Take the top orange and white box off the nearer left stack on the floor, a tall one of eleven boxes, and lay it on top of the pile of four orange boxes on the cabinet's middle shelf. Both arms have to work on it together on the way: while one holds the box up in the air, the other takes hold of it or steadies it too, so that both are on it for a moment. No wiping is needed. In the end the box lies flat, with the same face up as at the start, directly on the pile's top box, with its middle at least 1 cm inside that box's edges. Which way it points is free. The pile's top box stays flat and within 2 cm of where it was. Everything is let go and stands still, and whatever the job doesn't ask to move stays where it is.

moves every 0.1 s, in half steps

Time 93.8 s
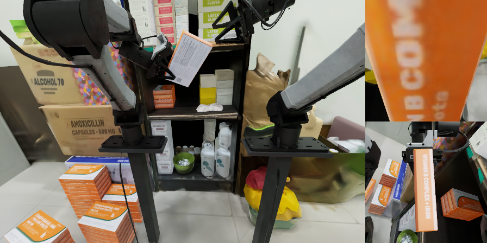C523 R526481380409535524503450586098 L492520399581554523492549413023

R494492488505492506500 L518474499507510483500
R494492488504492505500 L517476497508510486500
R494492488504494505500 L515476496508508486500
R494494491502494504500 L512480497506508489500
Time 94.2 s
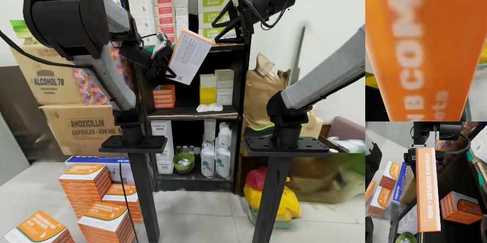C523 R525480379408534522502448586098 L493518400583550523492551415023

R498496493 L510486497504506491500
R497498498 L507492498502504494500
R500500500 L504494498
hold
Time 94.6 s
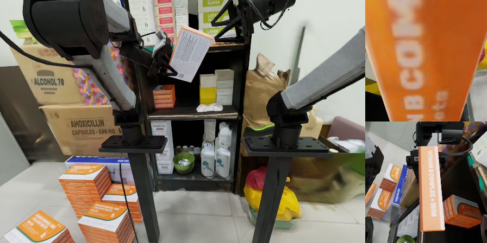C523 R525480378408532521501448585098 L494517399586547521492553415023

hold
hold
hold
R492508507
R483514513
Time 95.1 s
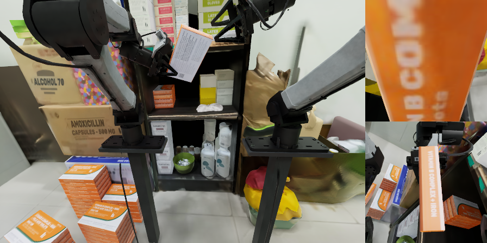C523 R524480377407532520500448585098 L494517399586547521492553416023

R475522521500500497500
R472524531
R470524540502508497500
R469526545502510497500
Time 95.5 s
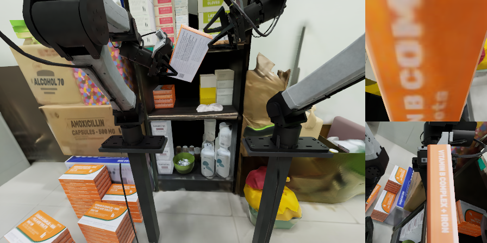C523 R519484379407533515495449586098 L494517399586547521492553416023

R472522544504510498500
R476516542504512498500
R483510537506512499500
R486506532506510499500
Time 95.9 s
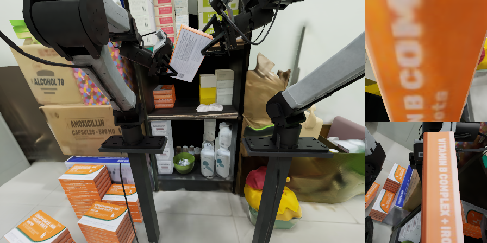C523 R515488382407534515495448585098 L494517399586547521492553416023

R493502527504510501500
R497500520503510500500
R501498516503508500500
R500498513501508498500
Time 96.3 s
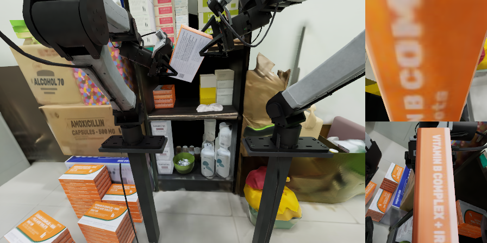C523 R514488383407534516496448585098 L494517399586547521492553416023

R500498513501508498500
R500498513501508498500
R502498511501506498500
R501498508
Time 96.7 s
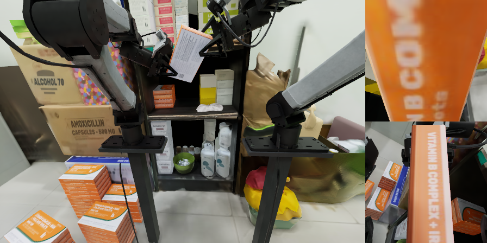C523 R514489385408534519498447585098 L494517399586547521492553415023

R502498504
R502496501
R500494500
R500494500
R500494500
R500494500
R500494500
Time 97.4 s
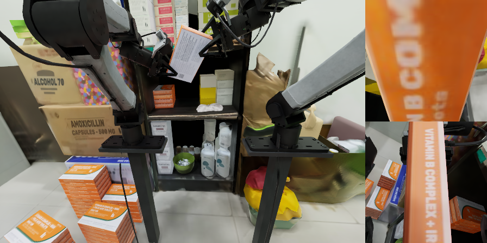C523 R514488385408535520498447585098 L494517399586547521492553415023

R498496499
R500498497
hold
hold
R500500500502500501460
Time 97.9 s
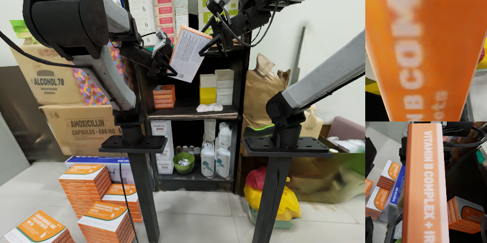C523 R514488385408534520498447585089 L494517399586547521492553415023

R501498498502500501460
R500500500500500500460
R500502500499500502460
R500502500499500502467
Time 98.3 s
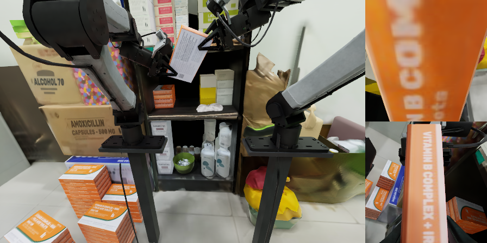C523 R514488385408534520498447585026 L494517399586547521492552415022

R501500498500500500487
R499502502500500500495
hold
hold
R500500500500500500506
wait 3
L500500500502502501540
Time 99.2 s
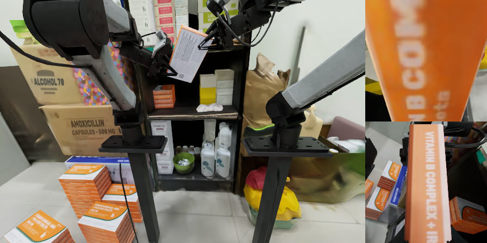C523 R514488385408534519498448585021 L494517399586547521492553415029

L500500500502502501540
L500500500500500500537
L500498500498498499515
L500498500498498499508
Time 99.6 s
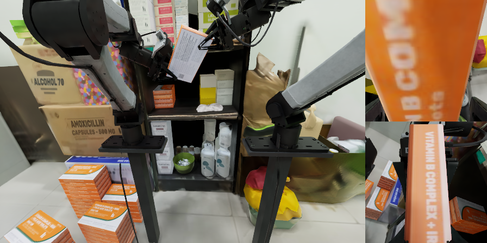C523 R514488385408534519498448585021 L494517399585547522491555417074

hold
hold
hold
L483510503496492512500
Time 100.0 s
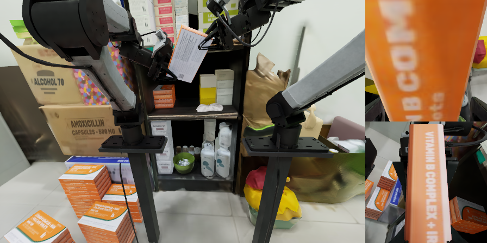C523 R514488385408534519498448585021 L494517399585547522491554416074

L465520504495484524500
L434514516499468534500
L408502527507456540500
R494496518521502505500 L391494533509444539500
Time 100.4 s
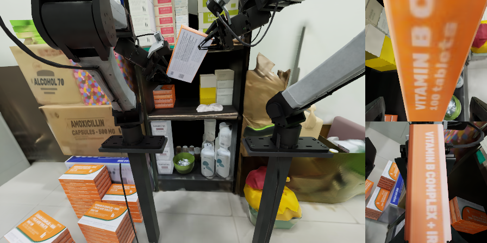C523 R514488385408534520499447585021 L484518401574558534500551414074

R489490534543502509500 L386496533508440533500
R486512542557504510500 L387508528502436521500
R485524541568504508500 L390516528498434513500
R481528536578506506500 L410518521496446505500
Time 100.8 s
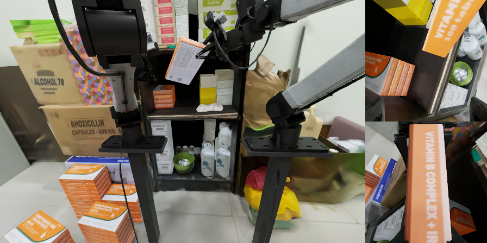C523 R512496390408528526501433574021 L467518405553563557524553419074

R480522537584508505500 L430524513496456499500
R479510539586512504500 L457518508497474500500
R479502542586516504500 L475510507500486503500
R477496545585520503500 L486502505502494504500
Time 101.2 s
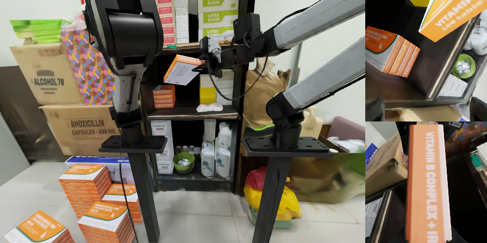C523 R508506392408519536501412548021 L462521405546563562536551422074

R477492548580522502500 L486502505502496504500
R480490555573526502500 L488502503502496504500
R480484557570528502500 L489502504
R478482566566532502500 L492502504
